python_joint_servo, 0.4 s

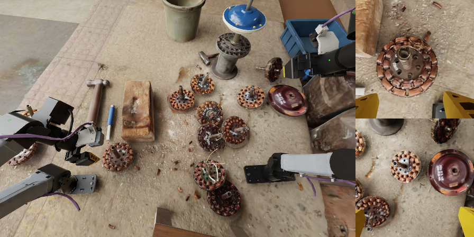R joints -12 76 97 -82 -5 -12, 275 -443 320, 48 -1 -88, 2 -100 2, 93. L joints -23 52 40 -68 32 56, 100 263 135, -7 -54 -84, -99 -9 14, 61. Camera -82 -3 716, 45 -4 -89, -6 -100 2
right.servo_j([-0.204, 1.333, 1.690, -1.438, -0.088, -0.204])
right.gripper.move(0.093)
left.servo_j([-0.406, 0.902, 0.692, -1.181, 0.553, 0.982])
left.gripper.move(0.061)

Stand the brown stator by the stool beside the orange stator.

left.servo_j([-0.575, 0.921, 0.527, -0.856, 0.524, 0.781])
left.gripper.move(0.040)
